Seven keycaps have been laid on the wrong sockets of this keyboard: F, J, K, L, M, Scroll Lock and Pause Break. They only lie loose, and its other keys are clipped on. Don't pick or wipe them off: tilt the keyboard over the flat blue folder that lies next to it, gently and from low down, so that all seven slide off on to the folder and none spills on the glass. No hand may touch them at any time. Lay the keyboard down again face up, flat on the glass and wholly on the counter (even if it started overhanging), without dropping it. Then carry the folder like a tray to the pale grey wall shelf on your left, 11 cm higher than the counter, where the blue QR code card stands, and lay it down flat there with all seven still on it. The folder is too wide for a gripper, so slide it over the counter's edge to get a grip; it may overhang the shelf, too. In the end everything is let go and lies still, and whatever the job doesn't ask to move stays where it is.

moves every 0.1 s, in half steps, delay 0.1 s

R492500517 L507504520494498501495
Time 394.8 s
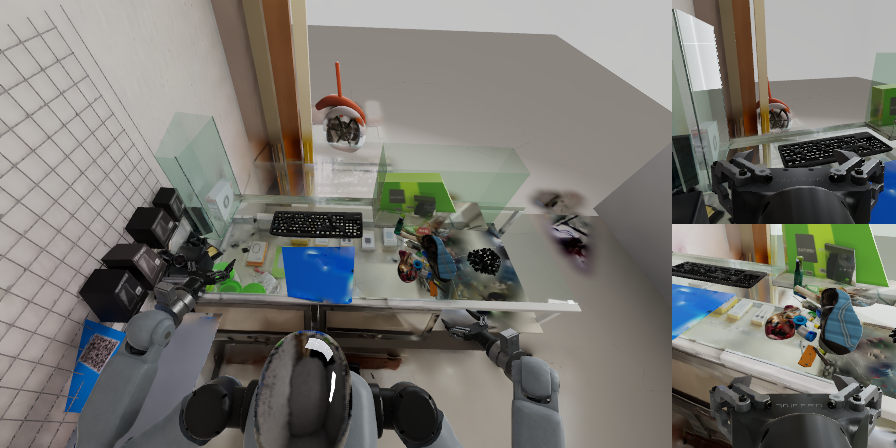C551 R610732336474557578595500533103e602696194 L408693371527526593596499472102e362697221

R483498532499500502500 L514510544489498502495
R459496567496500505484e556468545 L530516583479498504486e431430631
R446494594496500505484e578460569 L535524612472494504488e429416685
R434498603492496504475 L541526627471494505481
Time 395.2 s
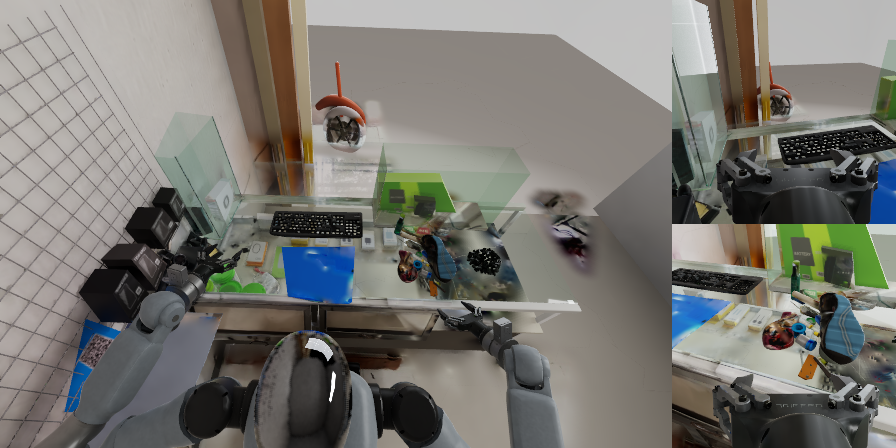C551 R606731346474557578595502530094e608694200 L413696384525537589597497474091e354690238

R432496606492498504483 L537526629470494507487
R434494613495498504477e579468621 L535524632470494507481
R435494611496498505485e570456629 L531522634469492504487
R439498610494498505478 L523524631470494507481
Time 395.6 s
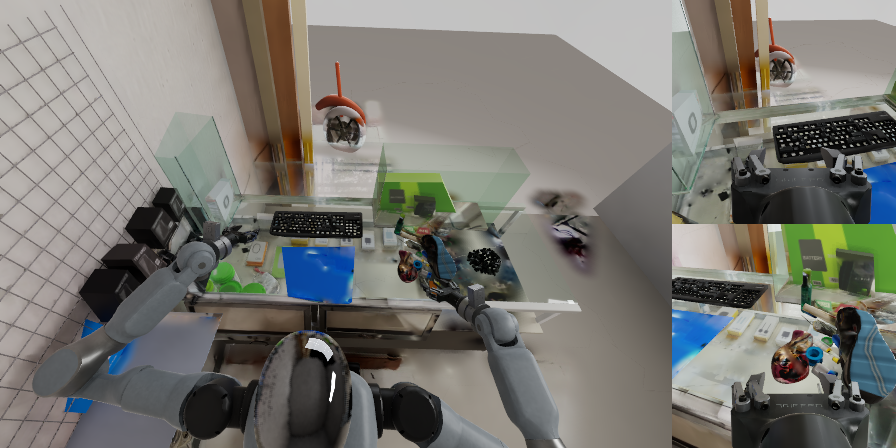C551 R593730368472560575595507530067e624689223 L424703409521558579597495477070e352675280

R438496611494498505485 L517524629473494509487
R441500611493500502479 L507530616479498514482
R442502612495500504486 L503532608483504515488
R443506608495500504482 L494538594488510519484
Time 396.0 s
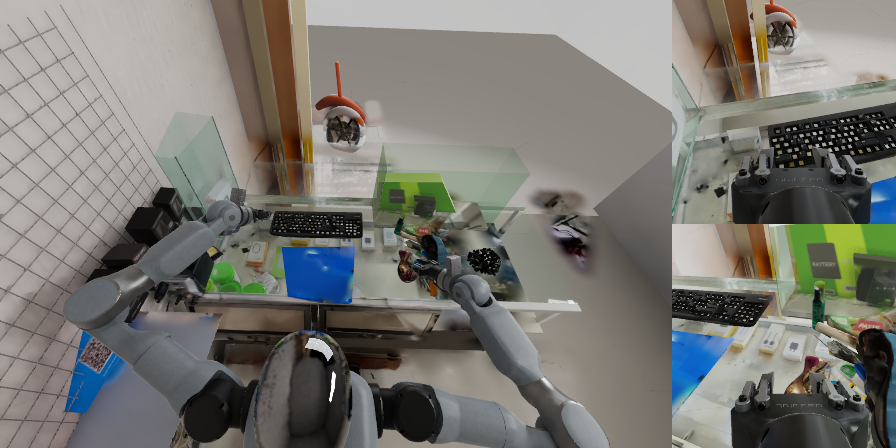C551 R579730394469562572595513529040e633682254 L433710435517574565597499475046e371648309

R447512606495502504488 L487538586493516525490e606430568
R447518603495500504485 L482546569498522529486e583462556
R450524602495500504490 L481546561504528531490
R454530600495502504488 L476556545509536532487
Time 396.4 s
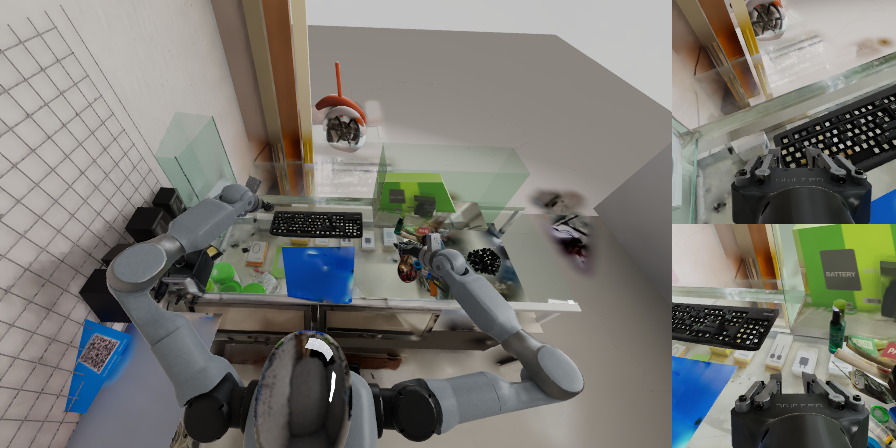C551 R569731412468563571595516528024e631678277 L433718448514578561591515461031e387637321

R453534598495502504492 L477558533512542534491e536496522
R454538596495502504491 L473564519515548537489e526492515
R457542596495502504495e446482607 L470566513520554540492
R456544594495502504495e438482604 L466572505518554539490
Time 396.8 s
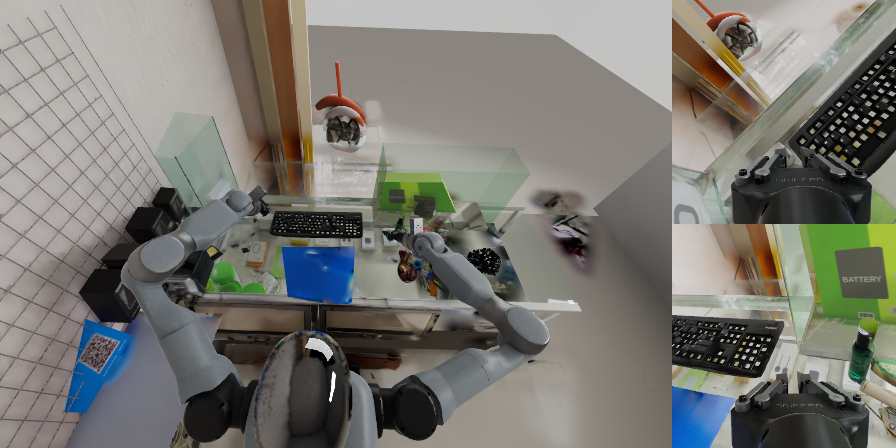C551 R559738432466564569594520527012e623676300 L428729456515574566565542437017e393638326

R460542595494502501500 L472576501517554538493
R460538592 L469570504517554538493
R462542589496502502500 L467568507518554539500
R472530567498502503495 L474550508514538528493
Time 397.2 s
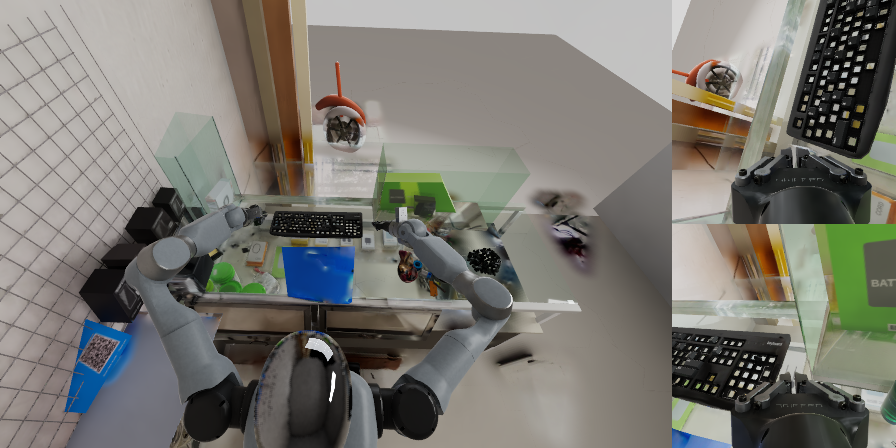C551 R549746451465566567594523526006e611675319 L423743457522570568520565427005e393642328

R485520546499502502495e453488542 L482536504509524517500
R497508523e474482521 L492512504506512509500
R504502508 L494506501
R506498502 Le494506498
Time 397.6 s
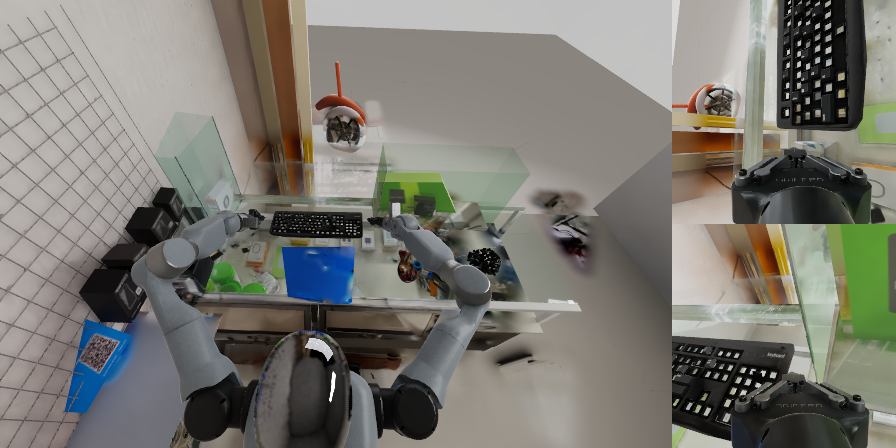C551 R545750458465566566594524525000e602675327 L420749458525569568501570429000e394645331

Le491506498
hold
hold
hold
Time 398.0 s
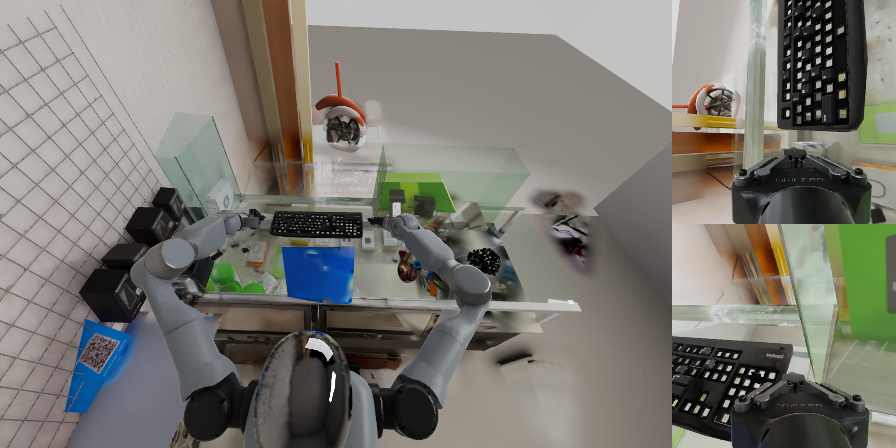C551 R546749458465566566594524525000e602675327 L420749458525569568501570429000e393646331

R500506503 L498510503
R501514506 L496522505
R496532502 L502534504
R492546497e487504510 L509540502
R489550492e487500510 L513540500
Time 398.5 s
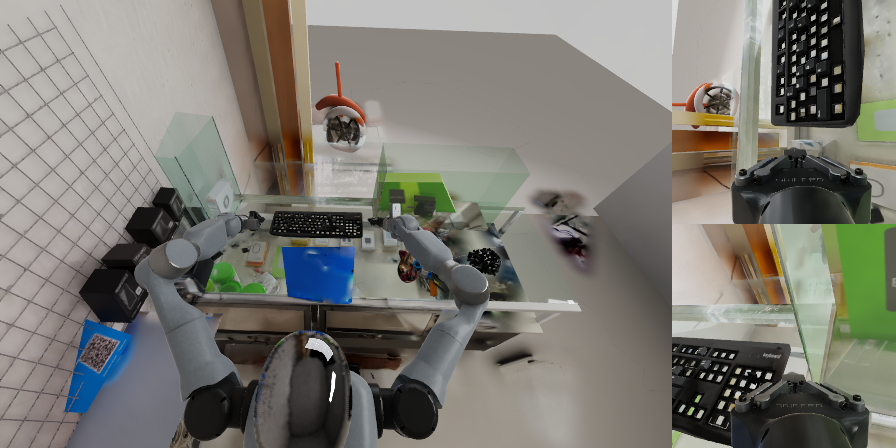C551 R546753459465566567594524525000e601676328 L419754458524569568501570429000e394649332

R490546493 L514538498
R481528495 L520522500
R474520495 L524512501
R471508498 L529502502
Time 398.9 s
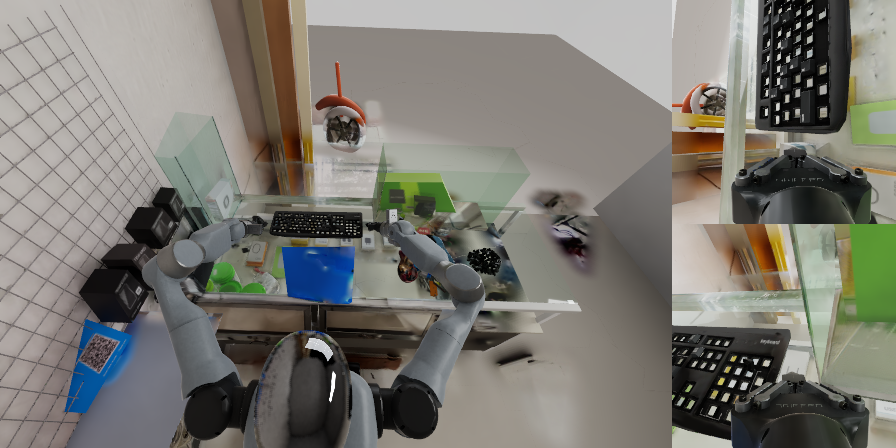C551 R544760458466566567594524525000e599677329 L421761458525569568501570429000e395652334

R470504497 L528502499
R471500498e484486511 L524502498
R471500498e484484511 L524500498
R480500497 L520500497
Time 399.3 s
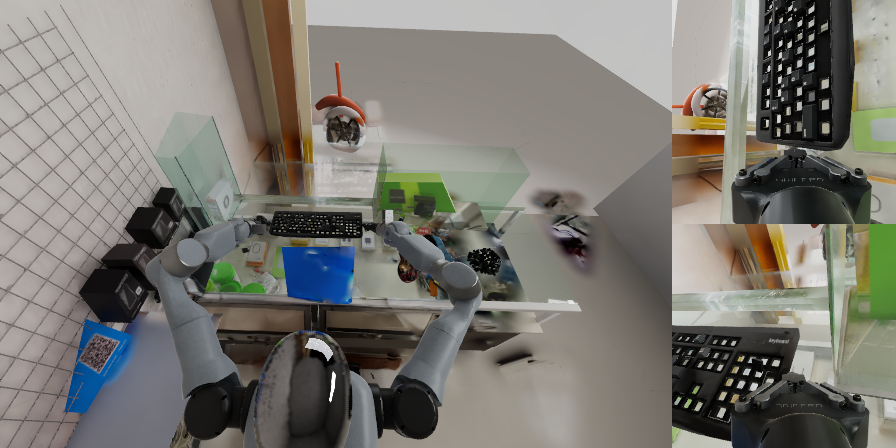C551 R540761459466566567594524524000e598676331 L425761458524569569501571429000e397652335

R478500496 L521498499
R478492496 L521490499
R478486496 L520484497
R476478495 L520478497
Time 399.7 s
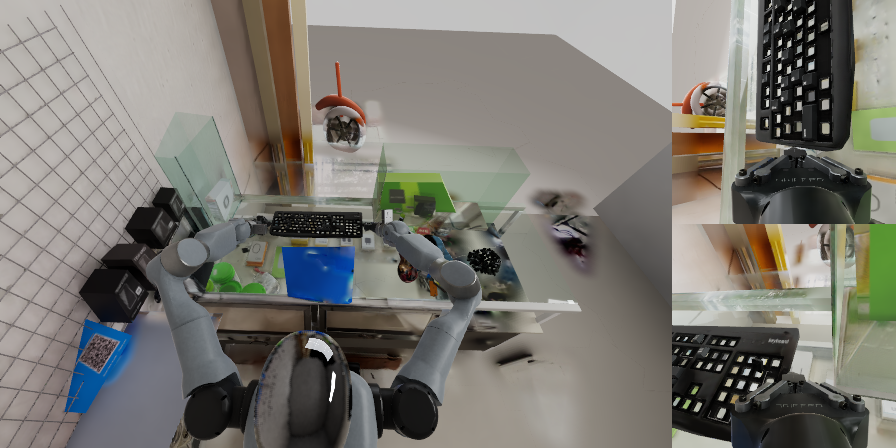C551 R541760459467567567594523524000e597675331 L425761458523569568501570429000e397651335

R476476495 L518476499
R475480493 L518480499
R474484495 L517486498e491498496
R474490495e492486504 L517492498e491502496
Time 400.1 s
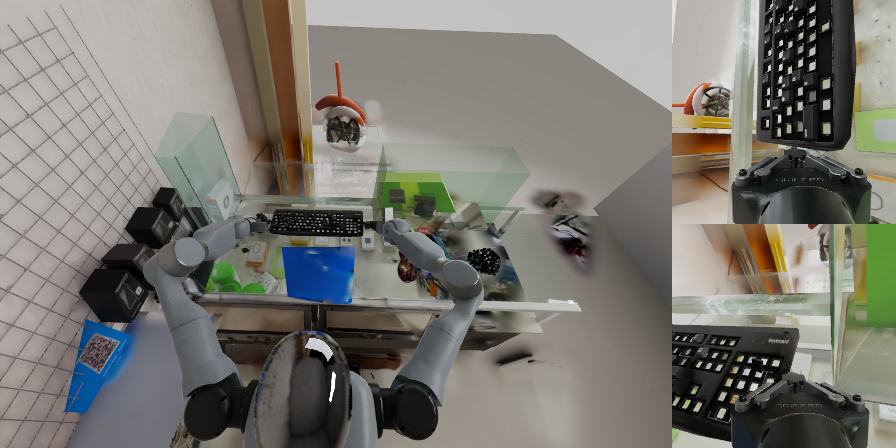C551 R541757459468567567595522523000e597673331 L425757458523569569501570429000e397650334

R475492496e492488504 L518494499
R478494496 L518496499
R475496496 L517496498
R475496496 L517496498
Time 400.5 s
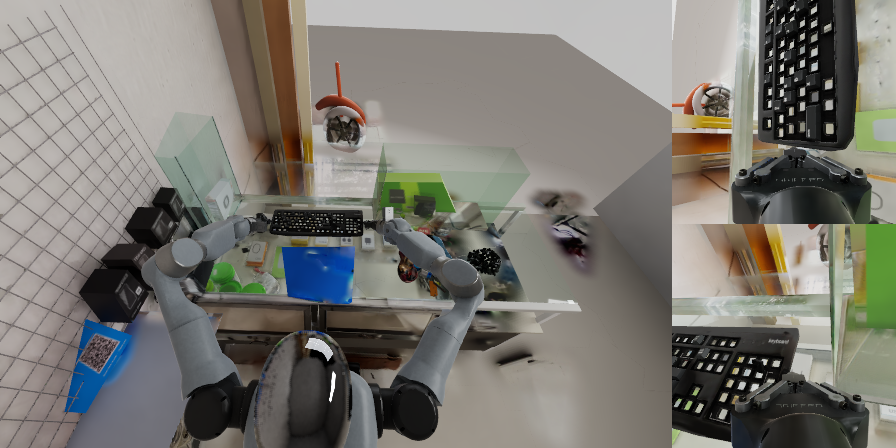C551 R541757459467567567595523523000e597672330 L425757458523569568501570429000e396649334

R476496495 L517496498
R478496496 L517496501
R478496496 L517496501
R480496497 L517496501
R480496497 L517494501
R478496496 L517494501
R478496496 L517494501
R480496497 L517494501
R480496497 L517494501
R478496496 L517494501
R478496496 L517494501
R480492487 L517492491
R479490479 L517490481
R476490459 L516492459502504497500
R474494442503496502500 L513496440
R473496434505496504500 L513502430504502498500
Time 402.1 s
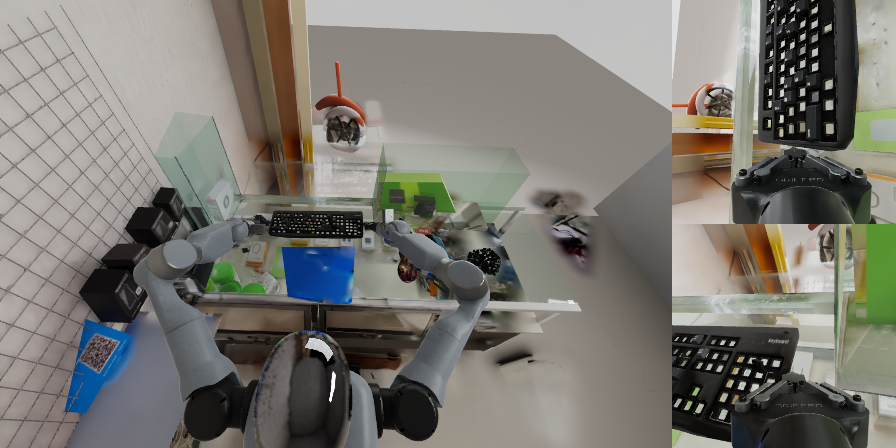C551 R540755454468566568595522523000e600670328 L425755453523568570501571430000e393647330

R477500432503496502500 L515500431
R477498437506494502500 L517504432504502498500
R477496445508494503500 L516498442508502499500
R478498453508496503500 L519500449508504499500
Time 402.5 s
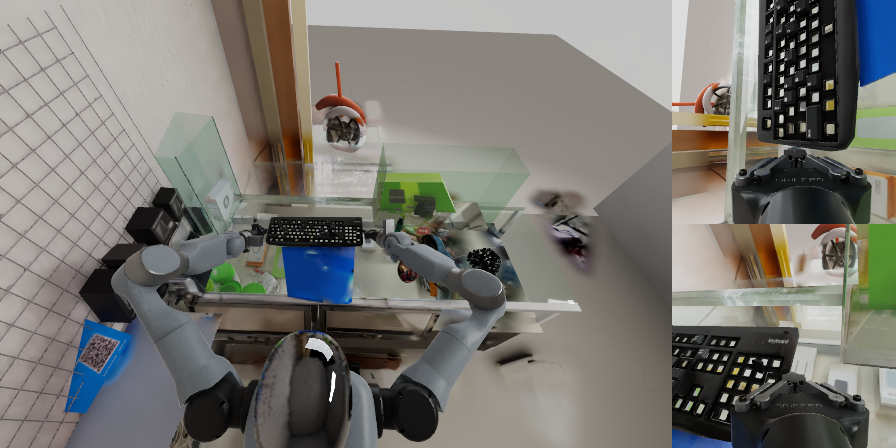C551 R539755443467562571594521525000e608669321 L424755442522564573501575434000e386643324

R479494461509496502500 L519498459510504497500e471504475
R479494469509496502500 L517494471510502497500e475508481
R481494475510496503500 L519492479510502497500
R483494482510496503500 L521486489511504498500
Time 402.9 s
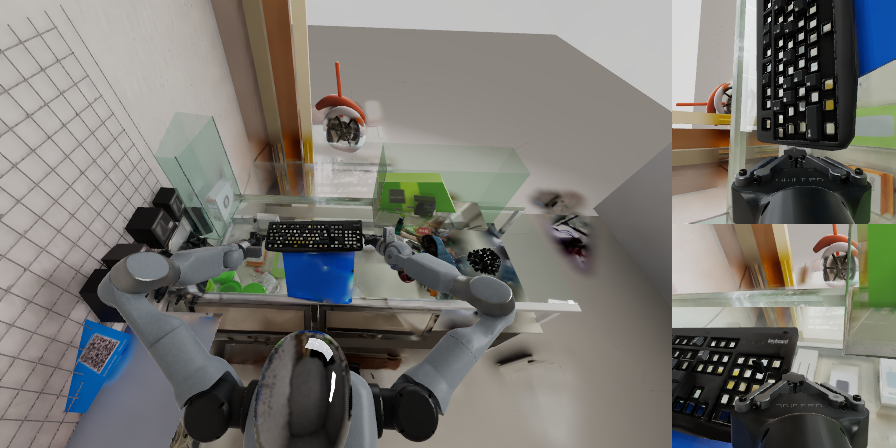C551 R539753438467556576594519527000e612670316 L424754435522558578501580440000e381643319

R481496483509496502500 L520490490510504497500
R481494485509496502500 L519490492510504497500
R481494485509494502500 L517492491511504498500
R481496485509496502500 L518492489511504498500
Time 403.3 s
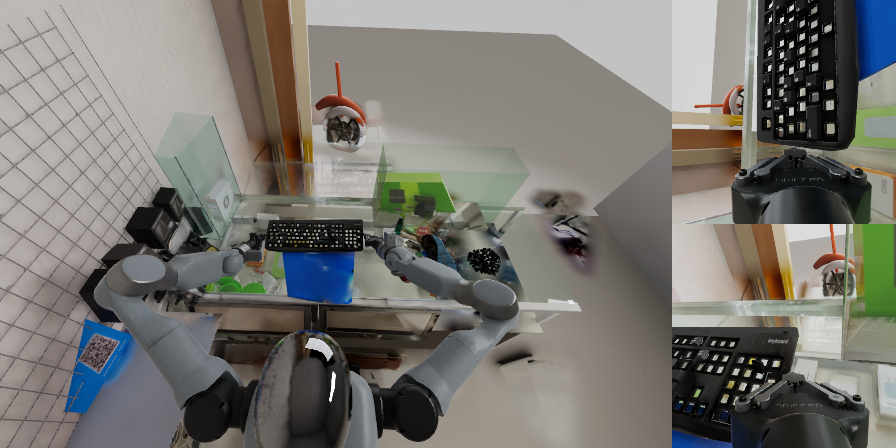C551 R539751437467551580594517528000e614671314 L424752435522553582501584446000e379644318

R481496485510496503500 L518494489510504497500
R479496484510496503500 L517492491511504498500
R479498484509496502500 L517492491510504500500
R479496484510494500500 L517494491510504500500
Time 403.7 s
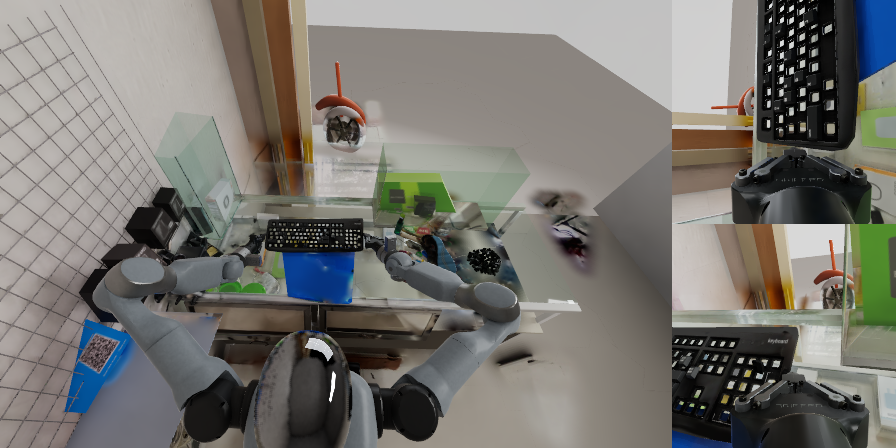C551 R539749437467543584594515530000e615672313 L424751434521545587501589454000e378646318

R481496485510494500500 L517492491511504498500
R481498485509496502500 L518494489510504497500
R479496484509496502500 L518492489508504499500
R481498485504496501500 L519494492506504499500
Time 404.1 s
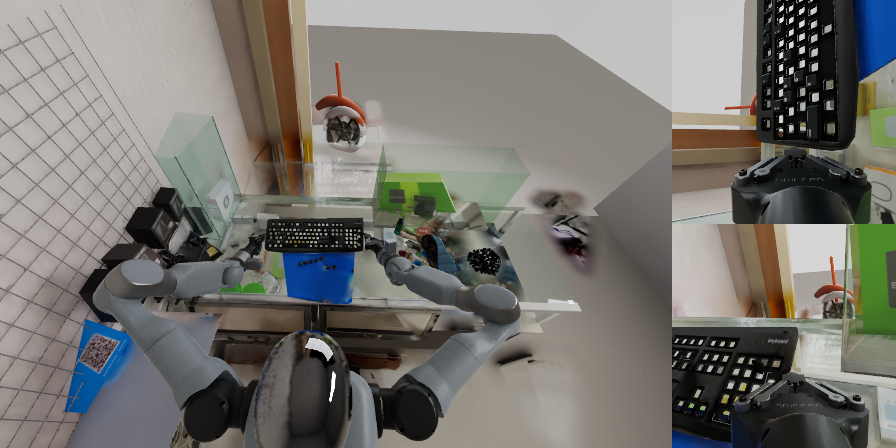C551 R539748436467537587594513531000e616673312 L424749433521539589501592460000e377648317

R480500487502496501500 L519496492504506498500
R480500490 L518496493504506498500
R481502488 L518498493
R481502488 L519498495
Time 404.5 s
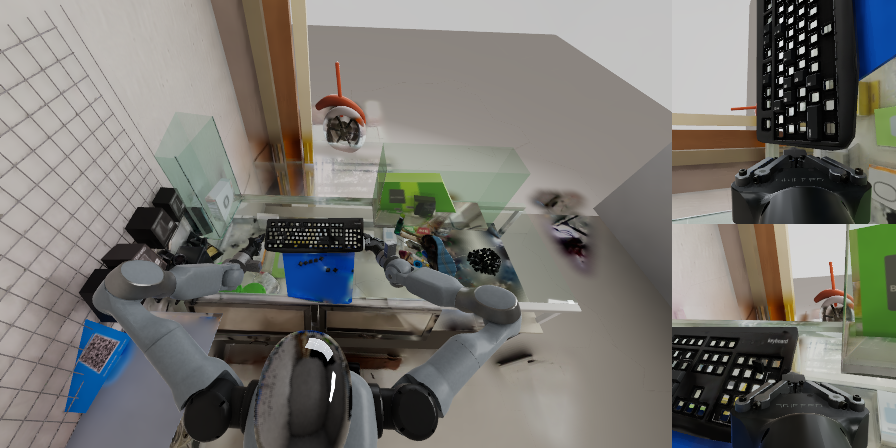C551 R539748436467536587594512531000e616674312 L424749433522537590501593462000e376649317

R482502491 L519498495
R482502491 L519496495
R482502491 L518496496
R482502491 L519498495
R482502491 L519498495
R482502491 L519498495
R482502491 L519496495
R482502491 L519496495
R482502491 L519498495
R482500491 L519498495
R482500491 L519498495
R482502491 L519496495
R481502495497494500500 L519498502496504499500
R482504501493494500500 L518500506491504498500
R482502514486496502500 L519498517487504497500
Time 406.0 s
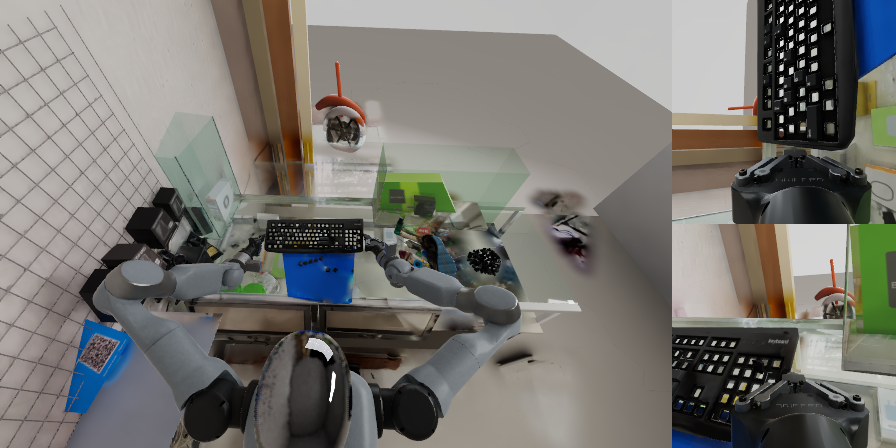C551 R539749435467539586594513531000e615673313 L424750433522540589501591459000e377648318

R481498525482496501500 L517496528484504498500
R481496535482496501500 L518494536481504498500
R479496537482496501500 L517494541481504498500
R480504543482496501500 L518498549482504497500
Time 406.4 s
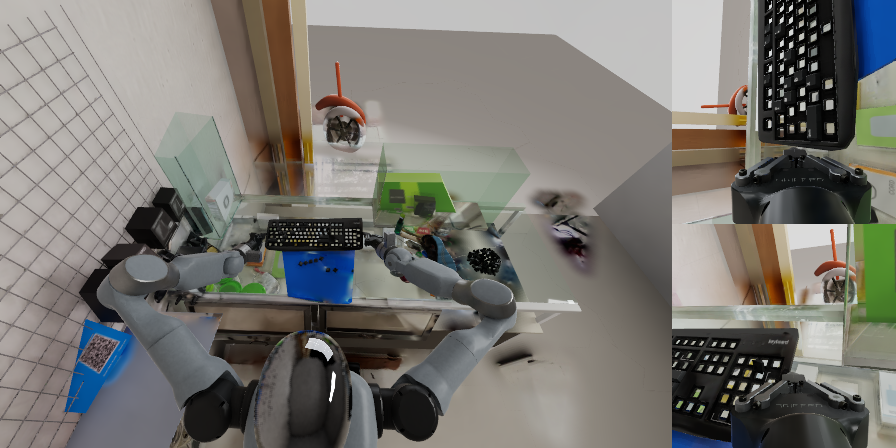C551 R539752440467550580594517529000e612671316 L424753437522552582501584446000e380645320

R481506548482496501500 L516502555482504497500
R482510554482496501500 L518508559482504497500
R479514557482496501500 L516508565484504498500
R481516548486498502500 L516510555488504499500
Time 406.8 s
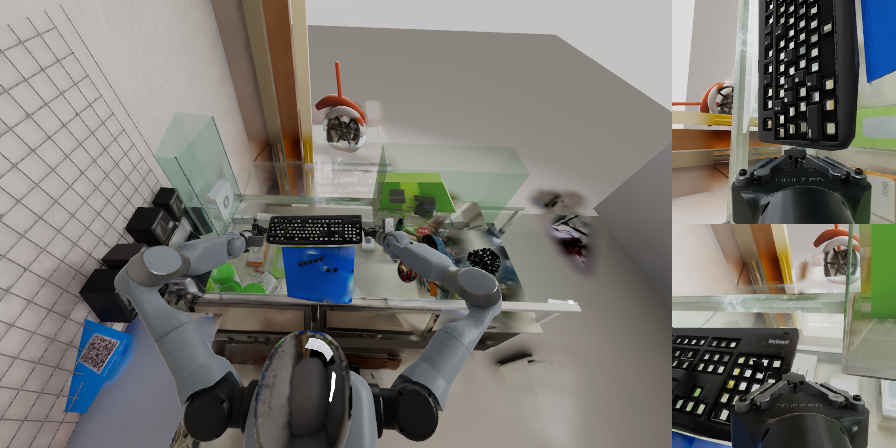C551 R539755450466562571594521527000e605671324 L424757447522564573502575434000e387646326

R481516538489498502500 L516508545491502498500
R481520521493498502500 L518510526495502496500
R482518511 L518510516
R480514500 L518512506
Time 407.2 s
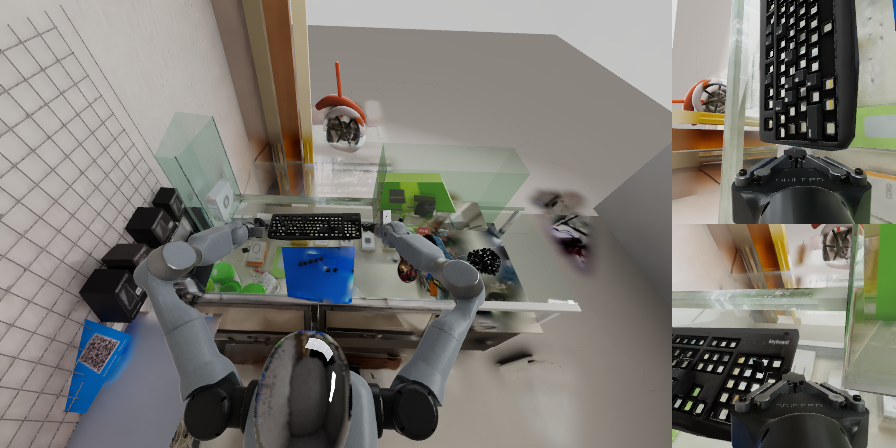C551 R538759457467566567594522525000e597672330 L423760454522569569502571429000e392650332

R480510497 L517510501
R481508495 L520504497
R482506494 L520502497
R482504494 L520502497
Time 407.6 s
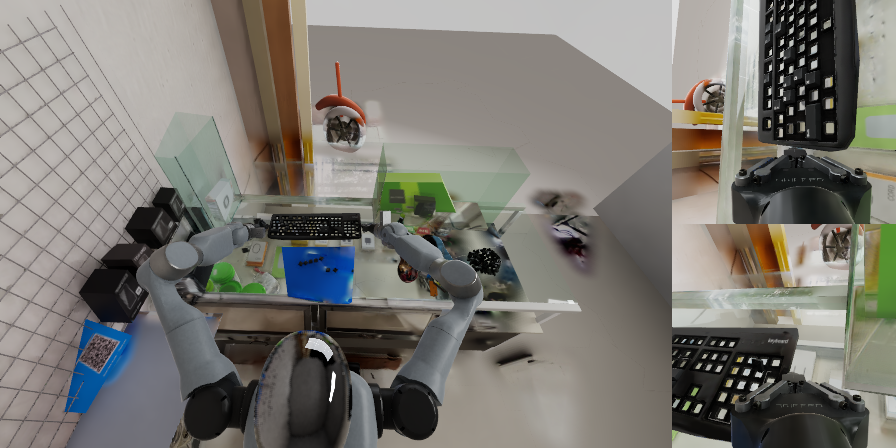C551 R538760457467566567594522525000e597674331 L423761455522568570502571430000e392651332

R482504494 L520500497
R482504494 L520500497
R482504494 L520500497
R482504494 L520500497
R482504494 L520500497
R482504494 L520500497
R482504494 L520500497
R482504494 L520500497
R482504494 L520500497
R482504494 L520500497
R489504494 L510500497
R499502494 L502500497
R515496494 L485494496
R532490497 L470488497
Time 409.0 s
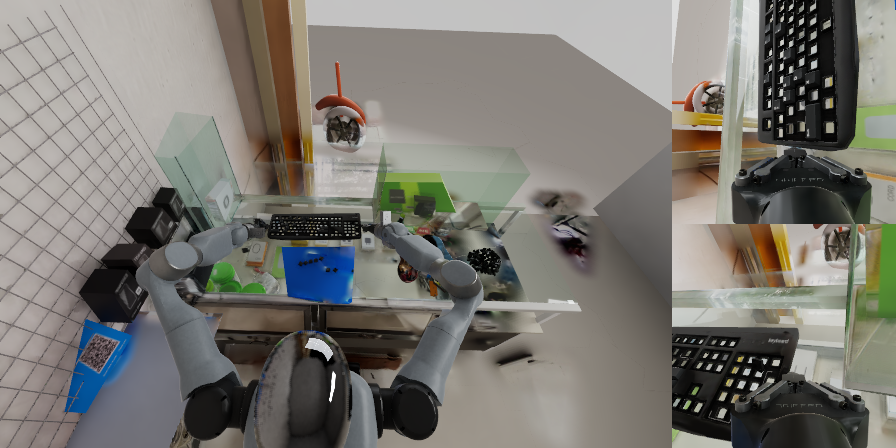C551 R538760457465566567594523526000e597673330 L423761454524568569502571429000e392651332

R538460496499500502514 L467458500500498500514
R542436494498504499505 L467436500497494500505
R530422470502506501505 L503434492496484492506
R512426441502504507500 L528448483494474485500
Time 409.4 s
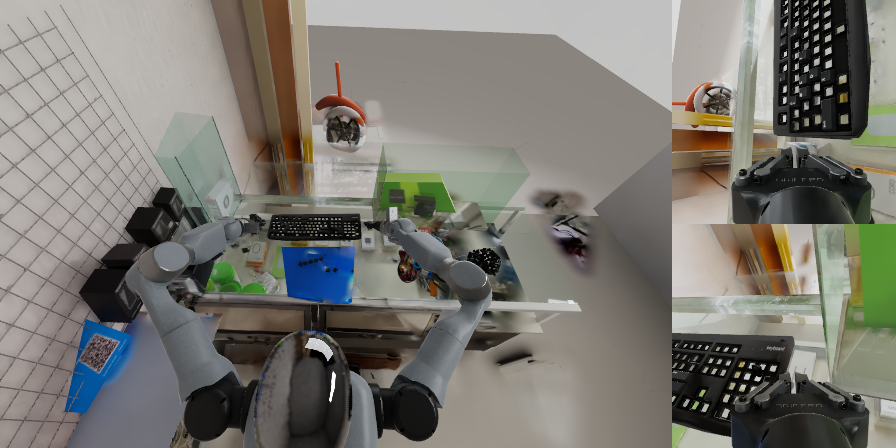C551 R542751454464566566593525526006e602669326 L420752454524568569505570429005e390647329

R501444400502506511509 L573472467488462476515
R495454375502508514509 L596486463485450471513
R486466351502506517515 L624502453483446467522
R483468344504506518511 L628506451482442464516e525518527
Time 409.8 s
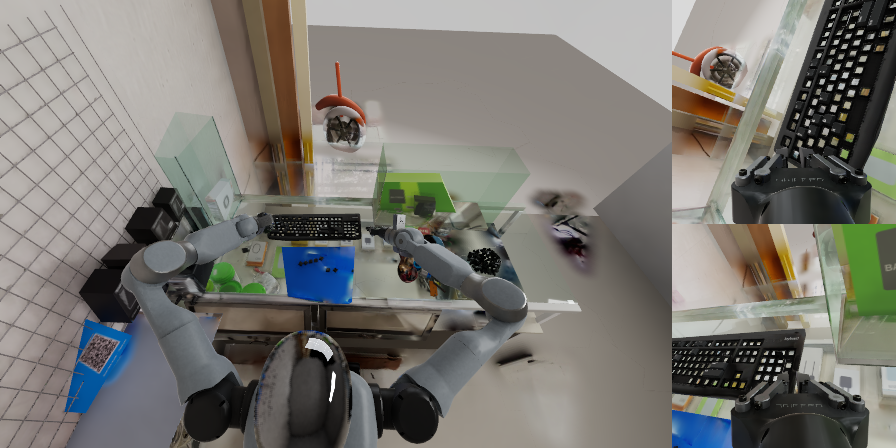C551 R541738431461560570592533522015e618666306 L438745448513571570548557433022e392643328

R482470338504506518515 L629510450482442464524e538522536
R482472338501506518511 L628508454482442464517
R481480340497506523513 L624506456481442465524
R480486344497504528509 L622506459481442465516
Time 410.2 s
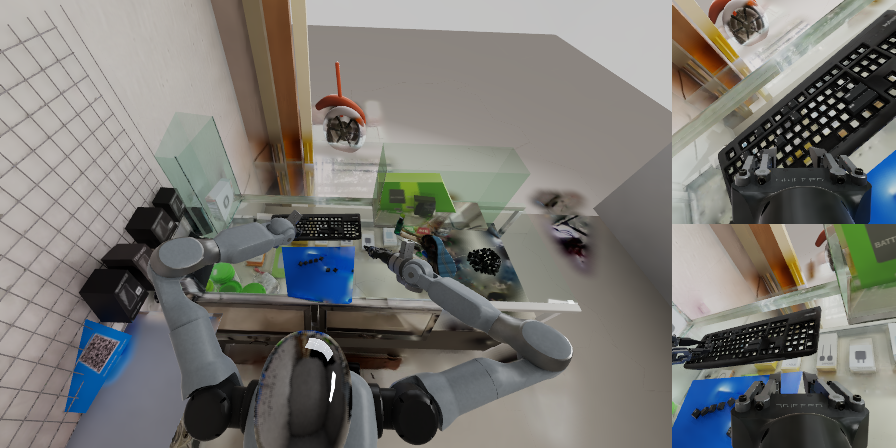C551 R538732403457554572588544520030e629671282 L462746439505577564583533454047e400647334

R479500346493500535510 L618502464484440465523e581516539
R477508352491498541506 L614504466485442466516e575530537
R478528355485496549506 L584518479489456474516
R475538355482494554500 L558534486492468481508
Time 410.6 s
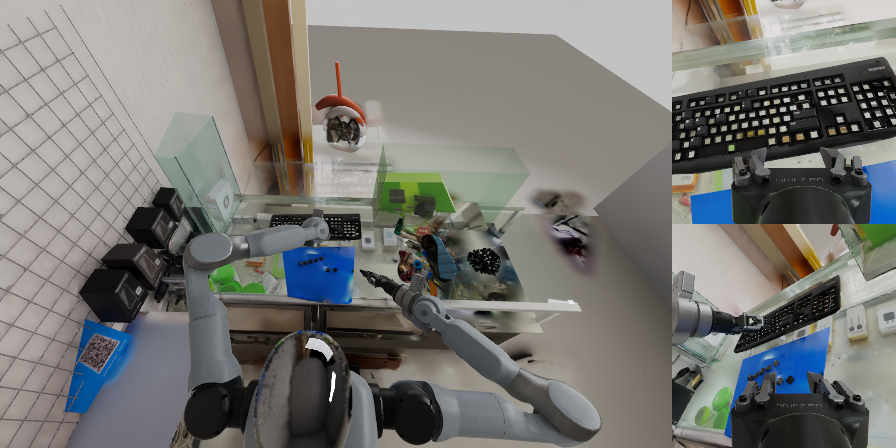C551 R530730368439540568568570520041e632683248 L490748430501584554600503494075e415654343

R480546359479494557500 L520536497496482492505e508560519
R478546360478492559500 L504532501e489564514
R489544396482496544500 L492522501
R498540430485500529500e489482472 L493508502
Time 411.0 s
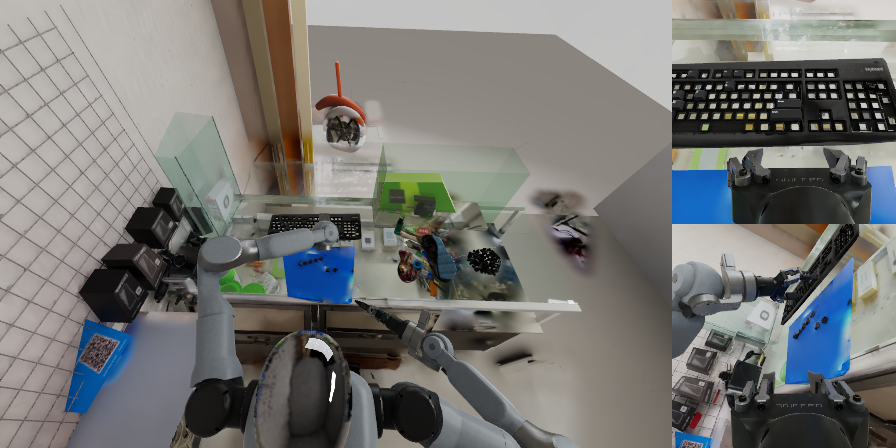C551 R525735344423522560538591516043e627688227 L493754429500585553600500501079e417662346

R503526467490500513500e498486493 L494500505e490522503
R507522490494502501500 L492502504e489522502
R507512500 L493504500
R507510500 L490500503
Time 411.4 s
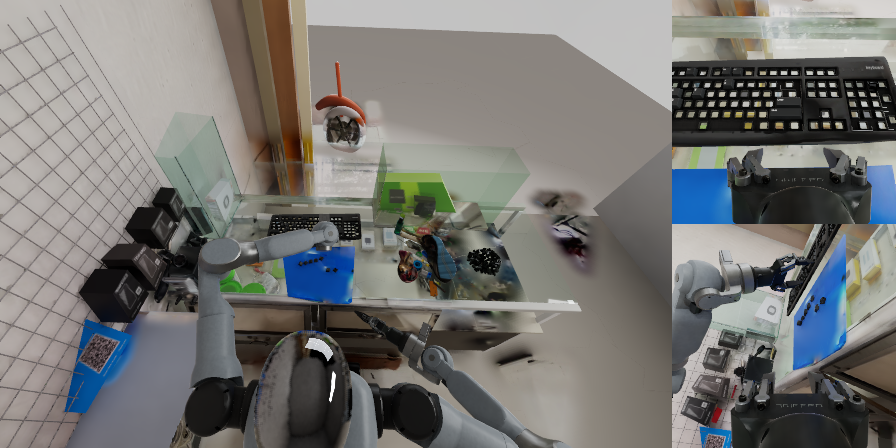C551 R524738337420517558529595512043e626686224 L493755429500585553600499501079e416666346

R506510499 L493502502
R507510500 L494504501
R504508501
R503506500
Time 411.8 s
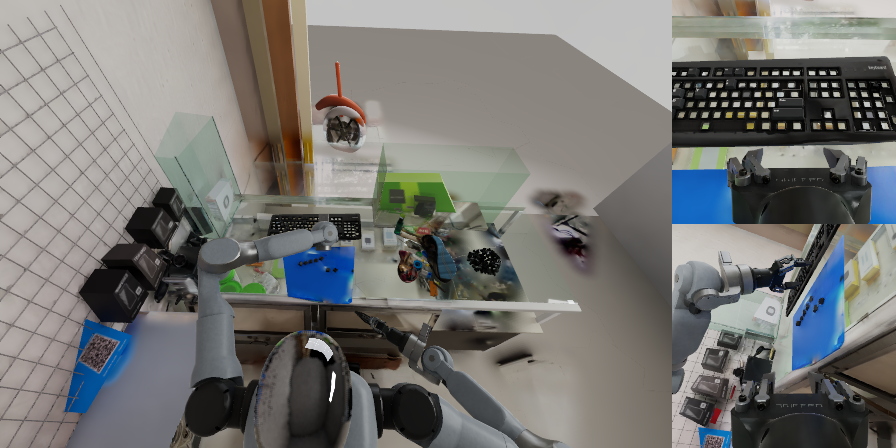C551 R524739337421517559529595512043e626686224 L492755429499585553600500502079e416665346

hold
hold
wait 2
R500504500498500503500 L500506500
R500510500496498505500 L500514500
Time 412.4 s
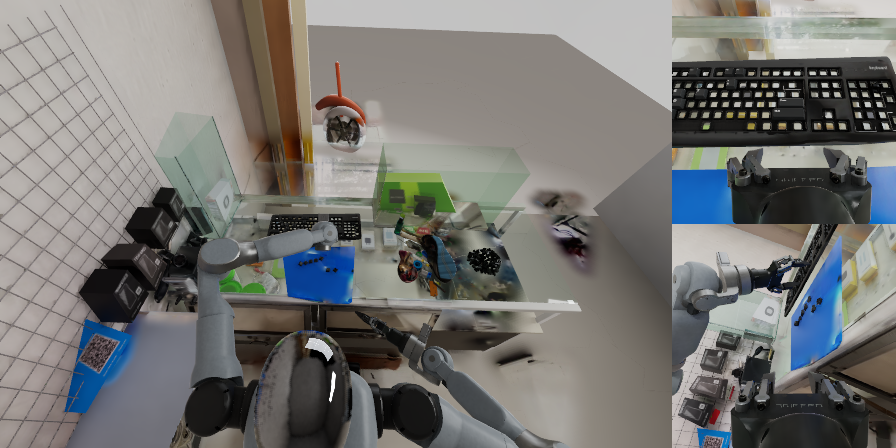C551 R525739337421517559529595511043e626686225 L492755429499585553600500502079e416666346

R499520502494498511500 L501528498e495540504
R499526502495498516500 L500538500e496548505
R498536499492498517500 L501538496
R498540499491498516500 L502526497
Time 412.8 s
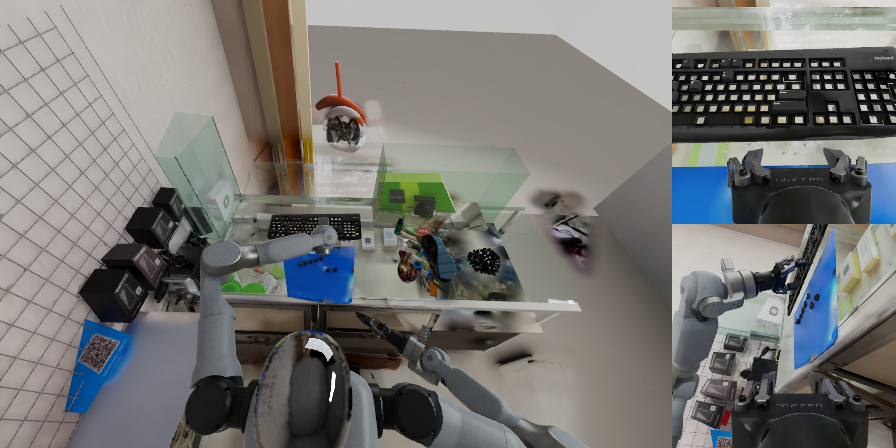C551 R524743337419511558520598508043e629685233 L492761429499585553600500501079e415672347

R497538500492496517500 L501516496
R497538500493496515500 L500514490
R496540499493496512500 L502508484
R492538497493496510500 L501506478
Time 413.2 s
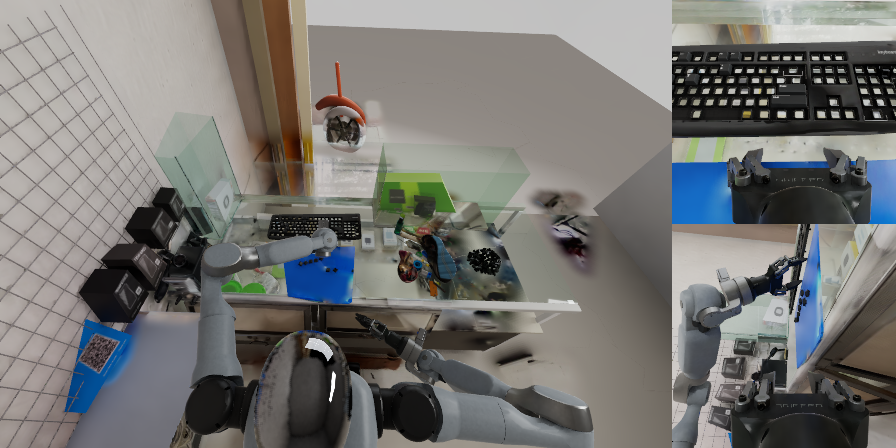C551 R524749338418503557506600504043e633682254 L492763428499585553600500502079e415674347

R488536496494496505500 L501506468
R486530499495496506500 L502506461e485508496
R485524503498496506500e483508588 L504506455497504500500e484508495
R485524506 L507506455
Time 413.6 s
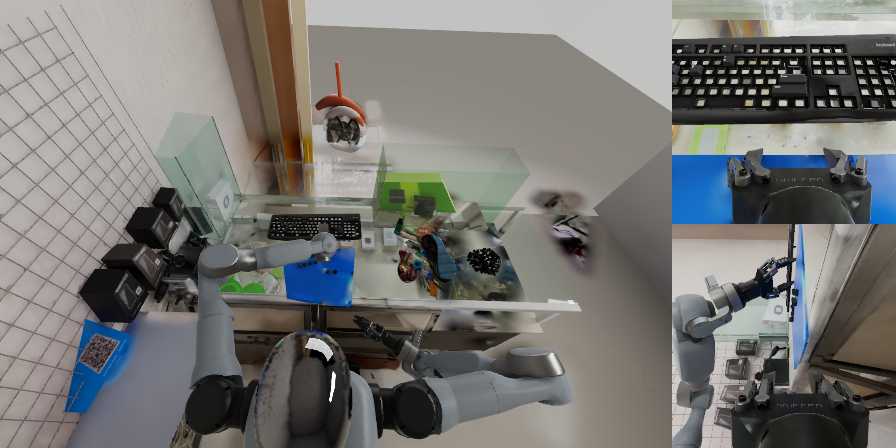C551 R523755338417500556501600500043e632681277 L492763423499584554600500502079e413674347

R482522507 L508506453500504500500
R483516509 L508506453
R483514509e480506560 L505506454497506500500
R483514509e477506563 L502506454
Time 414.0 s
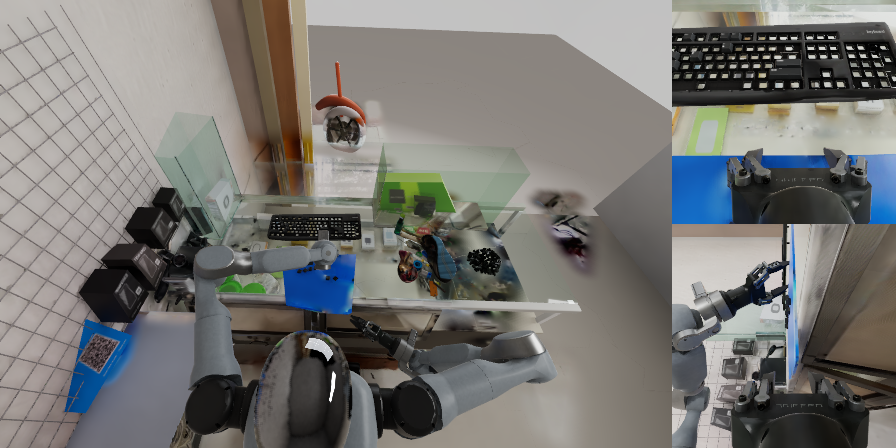C551 R520759340417500556500600500043e629683288 L493763415501584554600499500080e410674346

R485514503 L502506464
R490510503 L503506472
R496502502 L501506483
R496498502e495498514 L500506490
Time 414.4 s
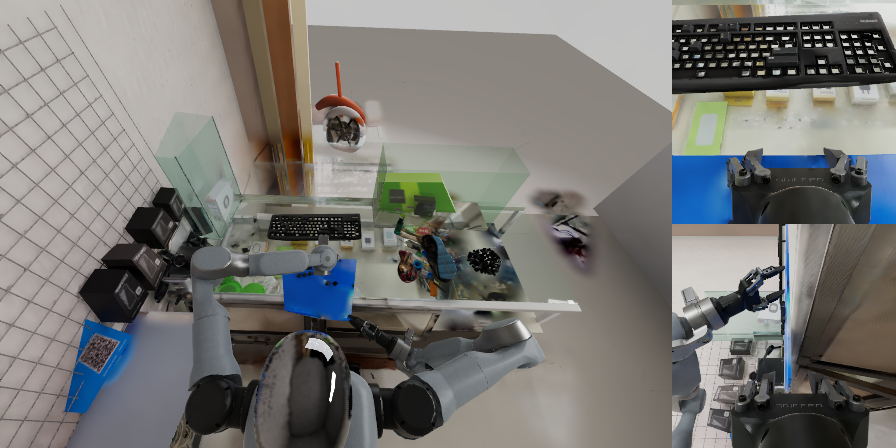C551 R518762341416501555500600500043e626684295 L494763410501585553600499498080e408674345

R498496503e496496512 L499506494
L499506494
L499506494
L499506494
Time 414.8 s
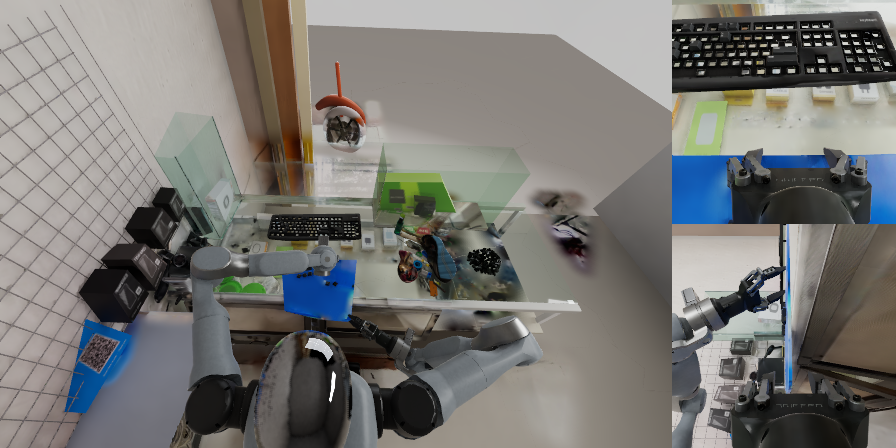C551 R518761341416500555500600500043e626684296 L494763409501585553600499498080e408674345

L499506494
L498506496
L498506496e500490500
L498506496e500490500
L498506496
L500504497
L500504497
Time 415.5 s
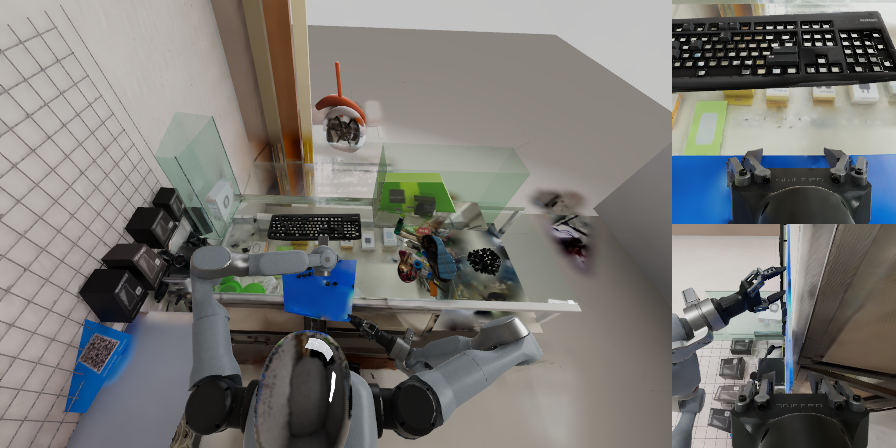C551 R518761341416500555500600500043e625684297 L494763409501585553600499498080e408673345

L500506497
L500506497
L500504497
L500504497
R496500502 L499500502
R492500504 L500496507
R483500509500500500494 L501478516
R475500516500500500494 L500460523
R471498518500500500489e483506532 L497422520504506498500
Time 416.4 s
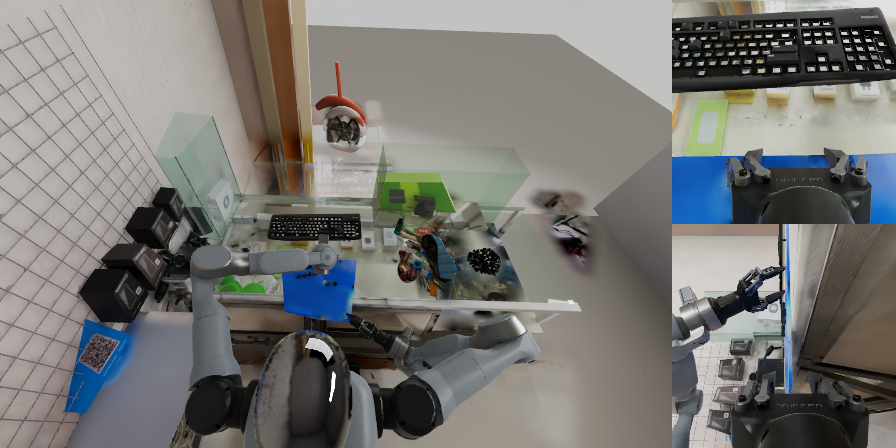C551 R516762343417500555500600500041e624685299 L493762409501586551600500498080e408671345

R471496518500500500492e483506532 L495396514505510496500
R471496515502500501489 L486380502507518498500
R472496517502500501493 L479378491507528498500
R479500511500500500493 L475374486506532495500e422468453
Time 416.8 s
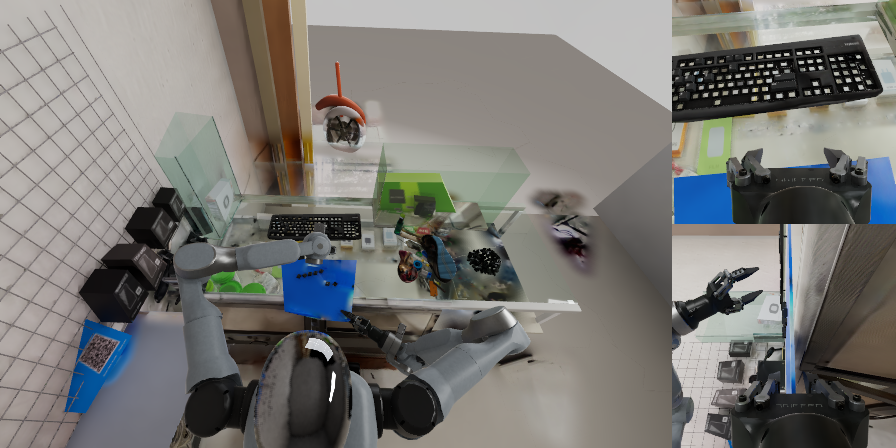C551 R510761346417500555500600500028e621686304 L490744410506585552599501487080e401663340

R486500509 L474376485505530496500e428472450
R494500505500500500483 L477376485507530498500
R496498502500500500485 L477374487508532496500
R499500502500500500483 L480402493506524495500
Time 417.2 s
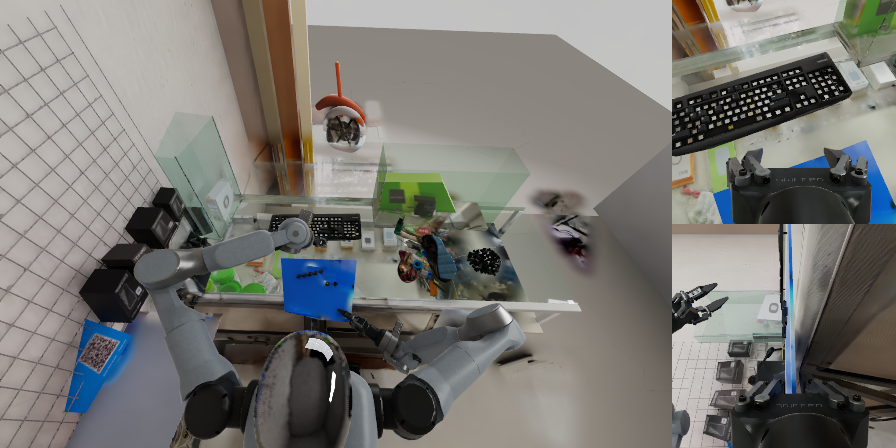C551 R508761348417500555500600500014e620687306 L484721406519584551593500464080e388655330

R499498502500500500491 L484428498505514496500
L486462502504506501500
L490482507
R502496501 L499494504
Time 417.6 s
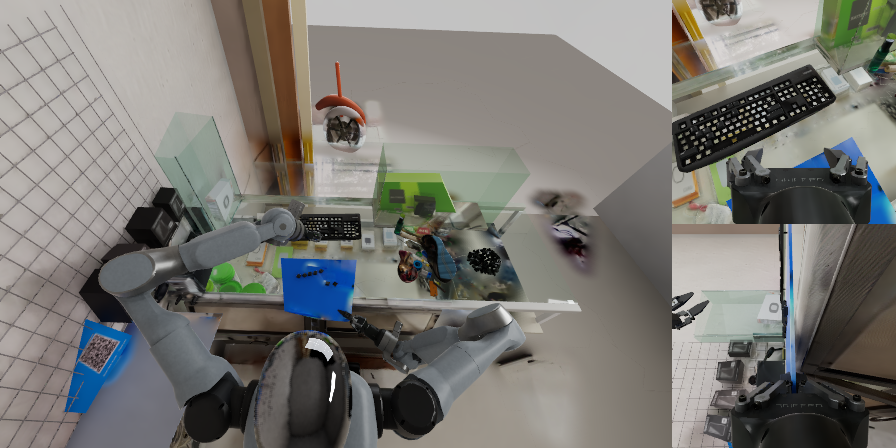C551 R508761348417500555500600500005e620686306 L481710404526582550589499455080e384640320

R502490501 L502490504
R500478500 L502490504e511472488
R500468500 L502490504e514464485
R500468500 L501492506
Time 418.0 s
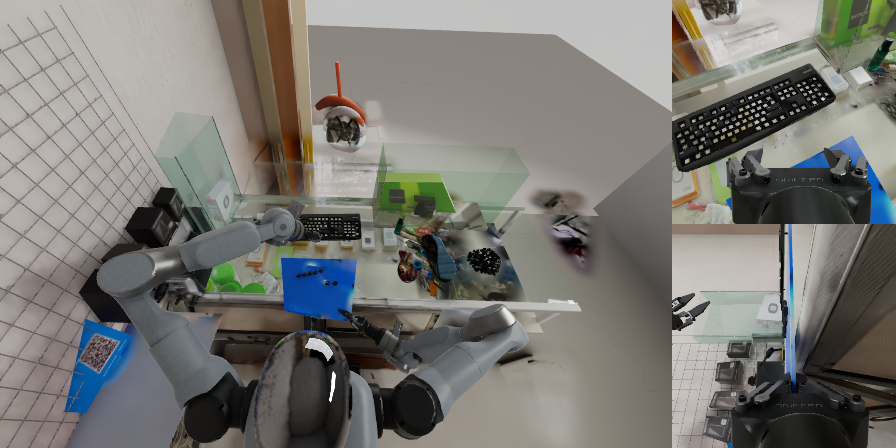C551 R508759348417502555501600499005e621685305 L482710404526582550589499455080e385638319

R498472499 L500498503
R498484499 L500496503
R498488499 L500496503e510478490
R500492500 Le510480493
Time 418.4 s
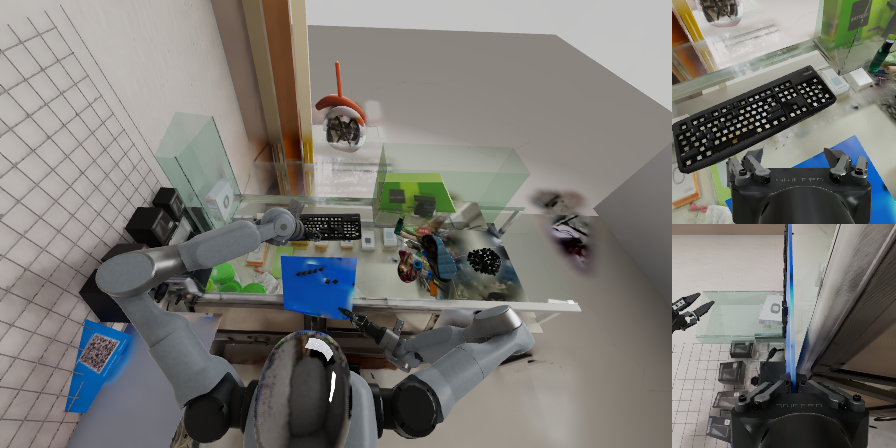C551 R508756348417501555501600499004e622682303 L482709405526582551589499455080e385636318

R500492500
R498492499
R498492499
R500494500
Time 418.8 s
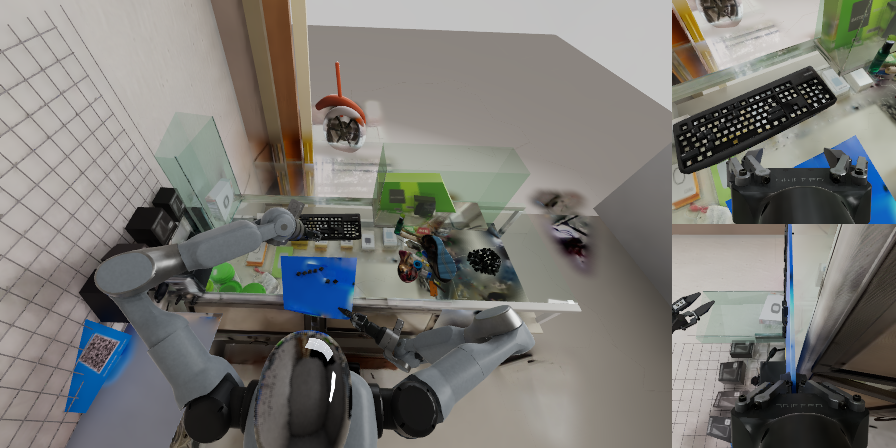C551 R508756348417501555501600499004e622682303 L481709405526582551589499455080e386634317

hold
hold
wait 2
R498494499
R497490498500498500497
